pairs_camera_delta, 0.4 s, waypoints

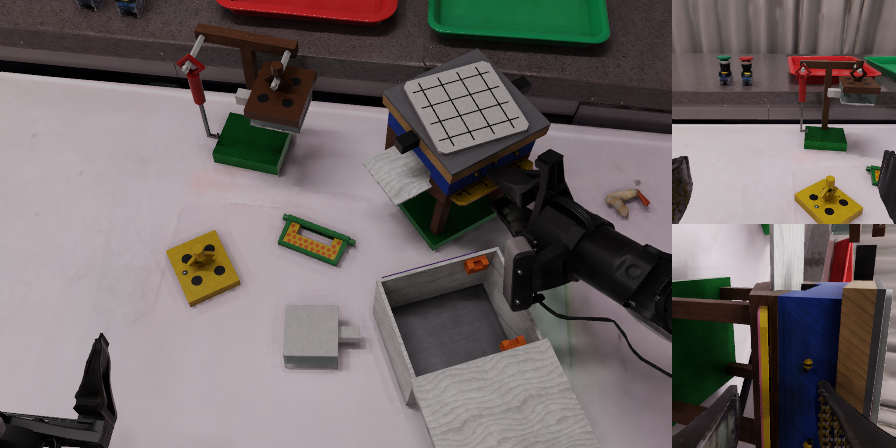R 181 -36 739, -53 -46 71, -19 -75 -63, 39. L -256 105 578, 9 -83 56, 100 8 -4, 100. Camera 752, 0 -51 -86

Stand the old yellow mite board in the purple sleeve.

R: position x=+2 y=+3 z=+7 rotation rx=-1.1 ry=+0.7 rz=+0.0 grip=+1
